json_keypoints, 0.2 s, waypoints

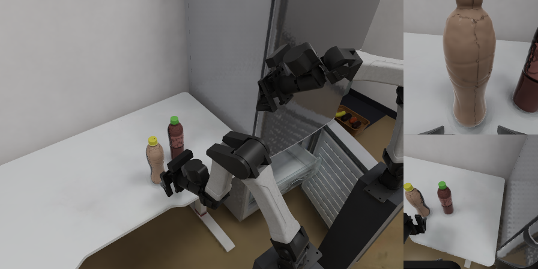R 341 66 365, 80 20 -57, 28 -96 5, 74. L 481 358 57, 94 21 -27, 22 -98 0, 74. Camera -139 645 913, 60 -42 -68, -58 -82 -1
{"right": {"points": [245.6, 41.7, 433.5, 328.2, 111.3, 363.2, 354.4, 21.1, 367.5]}, "left": {"points": [368.6, 332.9, 89.7, 491.7, 312.2, 57.5, 471.1, 403.9, 57.1]}}

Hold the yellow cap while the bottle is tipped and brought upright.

{"right": {"points": [246.4, 42.9, 432.9, 329.0, 112.5, 362.5, 355.2, 22.3, 366.9]}, "left": {"points": [319.1, 325.4, 110.1, 438.1, 302.0, 66.6, 419.0, 394.0, 66.4]}}
